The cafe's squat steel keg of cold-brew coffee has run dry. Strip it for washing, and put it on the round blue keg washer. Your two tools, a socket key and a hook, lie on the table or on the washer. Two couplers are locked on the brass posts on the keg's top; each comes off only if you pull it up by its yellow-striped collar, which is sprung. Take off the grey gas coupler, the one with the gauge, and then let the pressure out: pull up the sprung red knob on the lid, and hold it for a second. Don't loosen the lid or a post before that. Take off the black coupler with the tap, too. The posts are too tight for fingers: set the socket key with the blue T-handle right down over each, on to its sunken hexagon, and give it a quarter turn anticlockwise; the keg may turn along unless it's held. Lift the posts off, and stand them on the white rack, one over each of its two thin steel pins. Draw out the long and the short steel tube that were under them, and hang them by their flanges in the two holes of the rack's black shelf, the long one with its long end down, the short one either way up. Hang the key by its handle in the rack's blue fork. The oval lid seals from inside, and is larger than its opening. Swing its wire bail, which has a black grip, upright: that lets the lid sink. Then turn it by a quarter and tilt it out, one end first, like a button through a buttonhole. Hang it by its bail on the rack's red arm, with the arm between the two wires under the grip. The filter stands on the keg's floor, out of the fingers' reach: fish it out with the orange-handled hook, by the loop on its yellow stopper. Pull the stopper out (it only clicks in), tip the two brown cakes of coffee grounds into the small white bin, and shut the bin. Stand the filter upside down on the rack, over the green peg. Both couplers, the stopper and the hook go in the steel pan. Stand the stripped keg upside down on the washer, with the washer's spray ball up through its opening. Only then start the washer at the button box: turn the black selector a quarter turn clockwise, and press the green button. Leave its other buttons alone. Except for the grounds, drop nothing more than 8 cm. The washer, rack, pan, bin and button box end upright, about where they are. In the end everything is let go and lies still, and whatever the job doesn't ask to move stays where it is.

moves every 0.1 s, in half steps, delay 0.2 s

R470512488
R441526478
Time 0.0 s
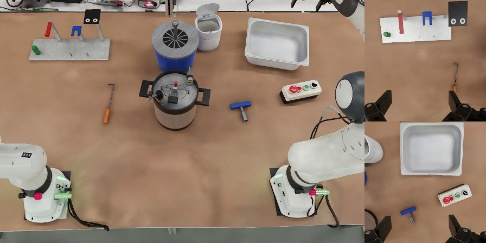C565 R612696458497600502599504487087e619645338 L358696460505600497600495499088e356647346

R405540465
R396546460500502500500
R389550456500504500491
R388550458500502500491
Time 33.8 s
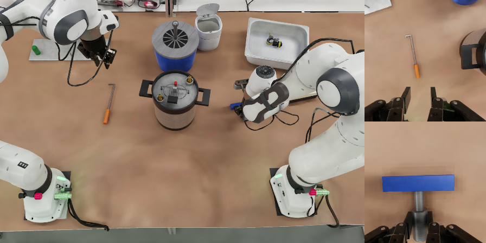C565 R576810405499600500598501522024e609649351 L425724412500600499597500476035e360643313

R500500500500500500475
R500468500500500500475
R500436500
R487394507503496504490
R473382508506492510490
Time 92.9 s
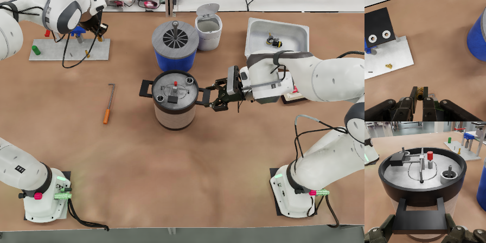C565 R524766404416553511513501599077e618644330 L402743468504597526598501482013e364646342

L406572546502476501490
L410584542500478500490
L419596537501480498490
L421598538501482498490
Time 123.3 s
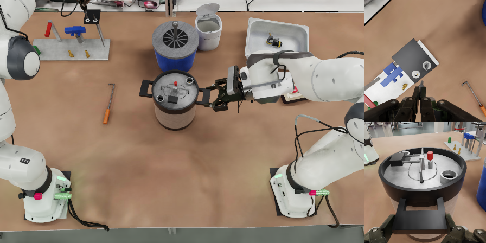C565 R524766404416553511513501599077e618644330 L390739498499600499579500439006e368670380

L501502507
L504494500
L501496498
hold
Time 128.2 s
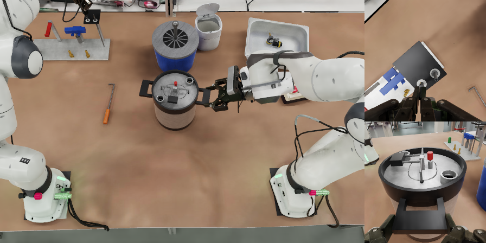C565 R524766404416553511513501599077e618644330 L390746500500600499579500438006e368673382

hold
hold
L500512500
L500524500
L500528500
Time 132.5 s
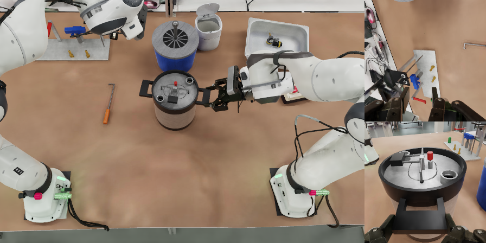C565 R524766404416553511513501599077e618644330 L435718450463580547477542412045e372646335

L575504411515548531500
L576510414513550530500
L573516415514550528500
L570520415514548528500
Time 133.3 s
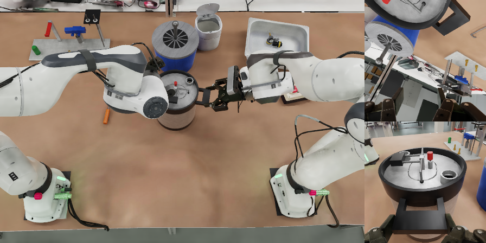C565 R524766404416553511513501599077e618644330 L468725411484553584410528466057e372644322

L564574430511538525500
L563572432511538522500
L554560445508532518500
L545552452507528516500
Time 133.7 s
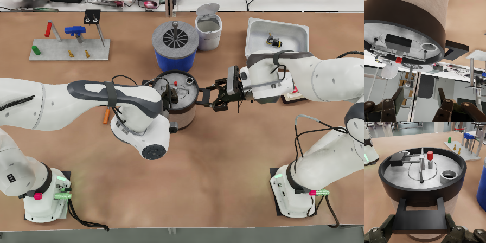C565 R524766404416553511513501599077e618644330 L482741395502544590401511497057e378646324

L536538465507520513500
L526532471506514510500
L513514489503506504500
L504502500
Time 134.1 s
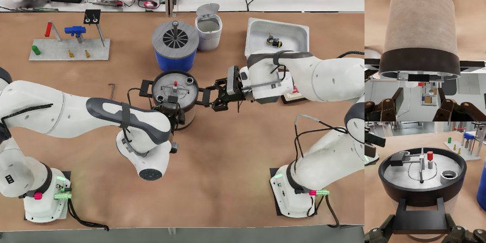C565 R524766404416553511513501599077e618644330 L490750386513541590401500514057e384648327

L499496506
hold
hold
hold
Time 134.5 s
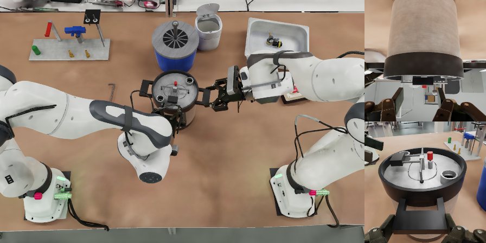C565 R524766404416553511513501599077e618644330 L490750386513541590401500515057e386648329

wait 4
L500510516
L500518532
L506526542
L511524543
L511516534
L508512530
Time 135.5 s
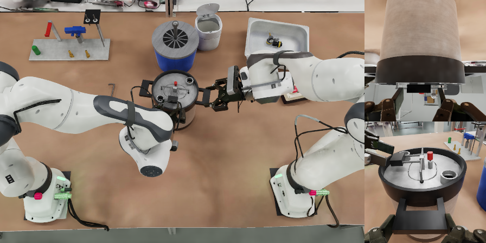C565 R524766404416553511513501599077e618644330 L491754394513541590401500514057e388649331

L506506515
L504502505
L500502500500500500460
L500502500500500500460
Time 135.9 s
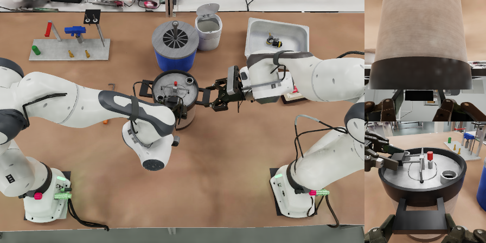C565 R524766404416553511513501599077e618644330 L491756397513541590401500515057e389650334

L500502500500500500460
L502500501500500500460
L502500501500500500460
L502500501500500500460
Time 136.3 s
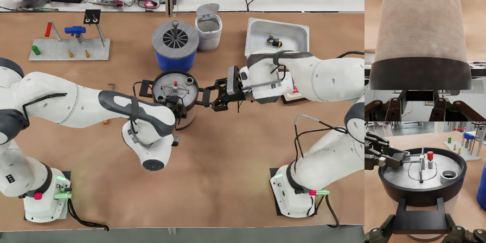C565 R524766404416553511513501599077e618644330 L491756397513541590401500515041e389650334

L502500501500500500460
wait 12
L500494500483500502490
L500486500468500505490
L499478502455500507490
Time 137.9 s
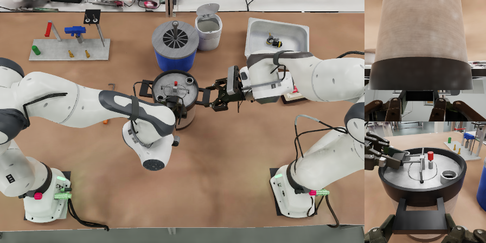C565 R524766404416553511513501599077e618644330 L492756397513543589401500514041e388650333

L499476502455500507490
L500476504455498507490
L500476504455500507490
L501476507455500507490
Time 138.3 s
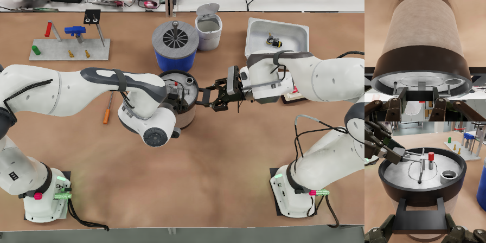C565 R524766404416553511513501599077e618644330 L492752398510571570401500514041e382647332

L501476507455500507490
L501476510455500507490
L501478510455500507490
L503478511452500508490
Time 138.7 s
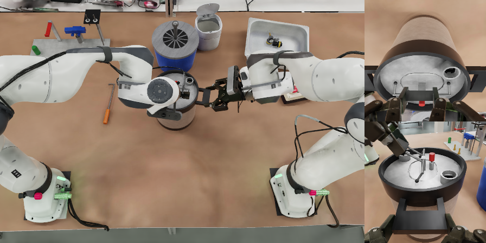C565 R524766404416553511513501599077e618644330 L492749400507590543401501514041e380648335

L504480509452500508490
L506482510454500509490
L506482510455502507490
L508482511453502506490
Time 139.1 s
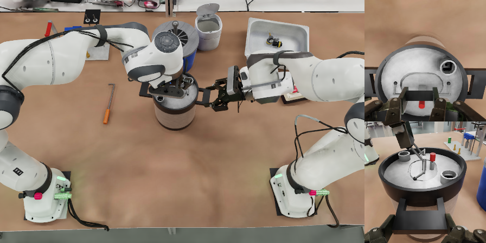C565 R524766404416553511513501599077e618644330 L492746403501599510401500513041e384652345

L507482513453500506490
L507486513455500507490
L508486511458502506490
L508486507466502504490
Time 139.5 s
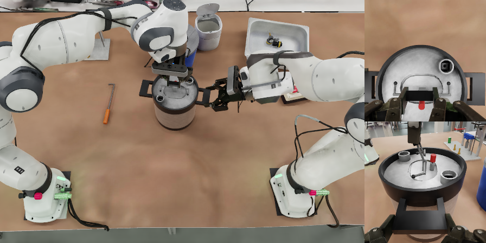C565 R524766404416553511513501599077e618644330 L492745406497597477401500513041e391662360

L507486504475502504490
L507488495489502503490
L505488491
L502492492
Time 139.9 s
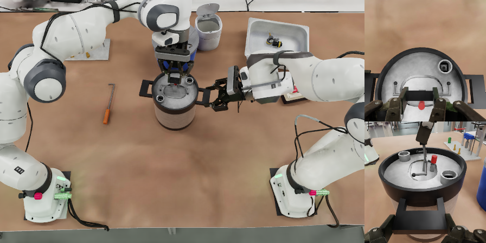C565 R524766404416553511513501599077e618644330 L493744409494591459401500514041e397674370

L499492493
L501496494
L501494494
L501496494
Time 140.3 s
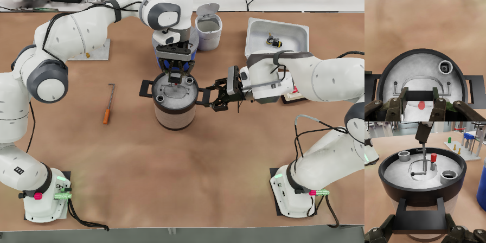C565 R524766404416553511513501599077e618644330 L493744408494591460401499514041e398675370

L500496496
L500496496
L499496497
hold
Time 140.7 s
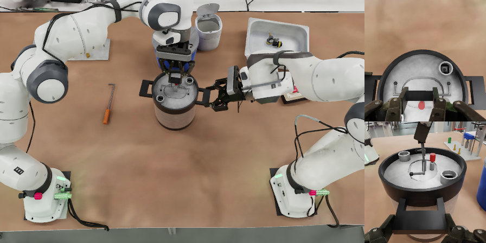C565 R523766404416553511513501599077e618644330 L493744407493591460401499514041e398674370

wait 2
L501504503497500498490
L501510503493500501490
L501516503490500501490
L501520503492500502490
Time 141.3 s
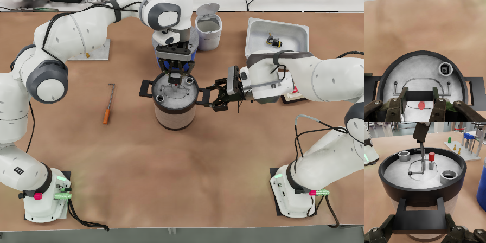C565 R523766404416553511513501599077e617644330 L493744407494591458401500514041e399675370

L511516504497488501490
L520506502499474502490
L521504500500468500490
L513508498499466502490
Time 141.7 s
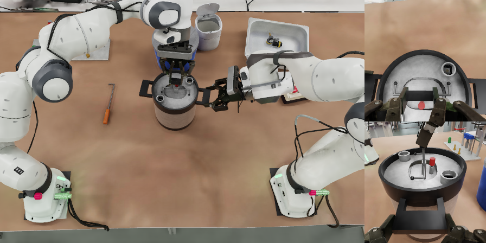C565 R523766404416553511513501599077e617644330 L496745408498589454400500505041e399677372

L506510497500462500490
L502508492500460500490
L498508487502460501490
L495508484501460503490
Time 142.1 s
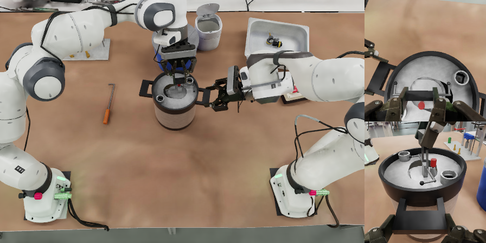C565 R523766404416553511513501599077e617644330 L498745408512589456404500473041e393669368

L495510481500460500490
L492510482500460500490
L485510485500460500490
L484508487502460501490
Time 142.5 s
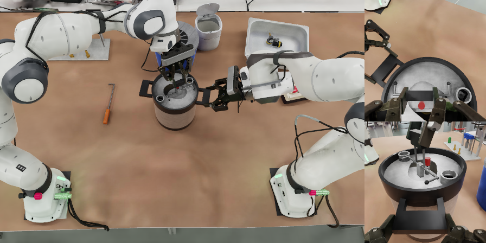C565 R523766404416553511513501599077e617644330 L498745405523589460414499448041e386660361

L482510492500460500490
L480510495500460500490
L484508500500460500490
L487508499502460501490
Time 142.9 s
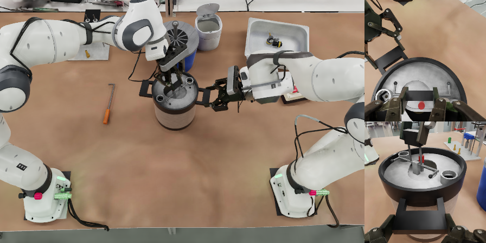C565 R523766404416553511513501599077e617644330 L494745404534589469434499425041e380653351

L491508495502462501490
L493508496502462501490
L496508495502466501490
L498508495502472501490
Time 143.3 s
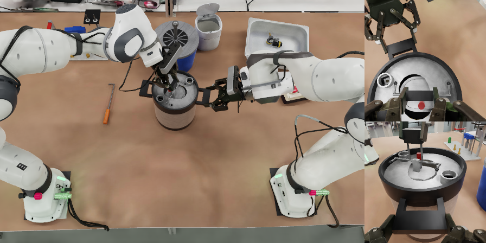C565 R523766404416553511513501599077e617644330 L493745404542589481459499409041e377649343

L501508494502476501490
L500508496504478500490
L499506493507480499490
L499506490509482500490
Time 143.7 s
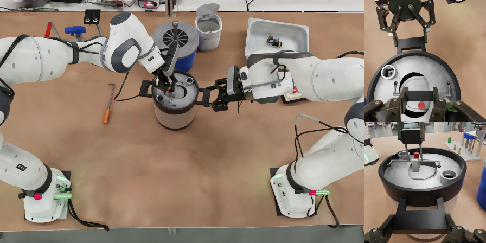C565 R523766404416553511513501599077e617644330 L493745404545589491478501403041e375647337

L498506483514490499490
L496506479522498498490
L494504478524500498490
L495502484524500498490
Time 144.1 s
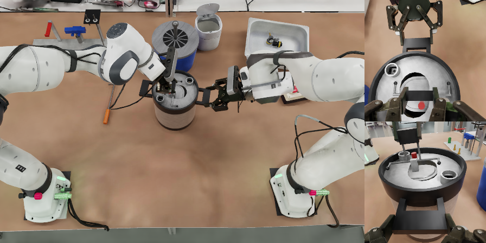C565 R523766404416553511513501599077e617644330 L492745402547588503486511402041e373645331

L499500497522500498490
L501500507519500499490
L502500513520500497490
L500500512523500497490
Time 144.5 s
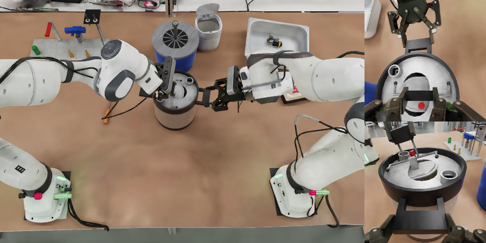C565 R523766404416553511513501599077e617644330 L492744401549586517486527405041e372644325

L500500504524500498490
L500496500523500499490
L502488505519500499490
L500486512514500499490
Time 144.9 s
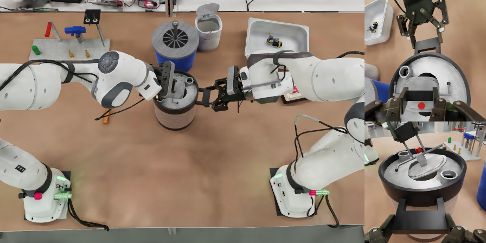C565 R523766404416553511513501599077e617644330 L493742403551580531487543410041e371644324

L501474510510500499490
L503464504
L503450499496502503490
L502446501488502505490
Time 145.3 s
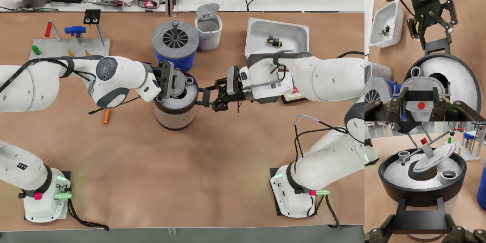C565 R523766404416553511513501599077e617644330 L493736405552577538489550414041e370644321

L503452502485502503490
L503462504485502503490
L503486499492502502490
hold
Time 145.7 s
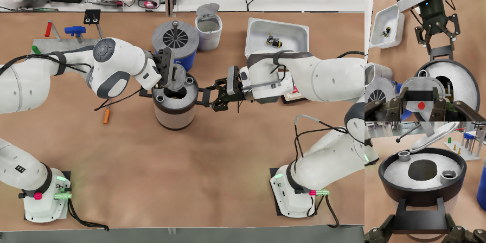C565 R523766404416553511513501599077e617644330 L493725406551581530488541410041e368643318

L500510496
L501508498
L500506500
L500504500
